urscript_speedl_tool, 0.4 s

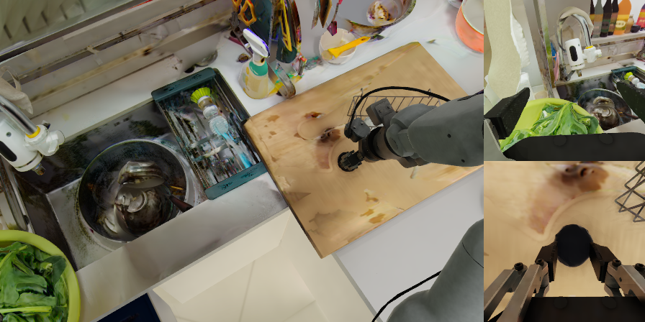R 264 923 424, -13 97 22, 86 0 51, 39. L -427 652 64, -23 29 93, 97 -2 25, 100. Camera 971, 0 91 42, 100 0 0

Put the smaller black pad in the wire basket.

speedl(in_tool([0.027, -0.001, -0.098, 0.00, 0.00, 0.00]), a=5) # right
rq_move(255) # right
speedl(in_tool([0.000, 0.000, 0.000, 0.00, 0.00, 0.00]), a=5) # left
rq_move(0) # left
